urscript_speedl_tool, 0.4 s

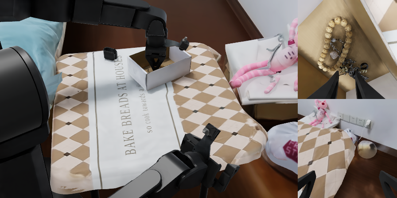R 173 694 598, 71 39 58, 63 -1 -77, 99. L 21 725 1030, -2 100 0, -7 0 -100, 26. Camera 764, 0 65 76, 100 0 0

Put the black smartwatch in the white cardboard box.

speedl(in_tool([0.000, 0.000, 0.000, 0.00, 0.00, 0.00]), a=5) # right
rq_move(2) # right
speedl(in_tool([-0.070, -0.033, -0.117, -0.01, 0.00, 0.29]), a=5) # left
rq_move(187) # left
